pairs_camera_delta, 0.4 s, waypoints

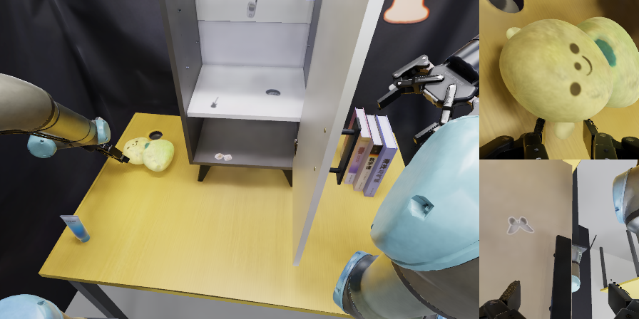R 262 -62 503, -75 59 29, 33 72 -61, 88. L -446 0 1154, 63 49 61, 67 5 -74, 42. Camera 896, -1 -69 -73

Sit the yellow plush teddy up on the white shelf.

R: position x=+0 y=+0 z=+0 rotation rx=-0.1 ry=+0.1 rz=+0.2 | L: position x=+0 y=+3 z=+1 rotation rx=-0.5 ry=+0.1 rz=-0.2 grip=-41
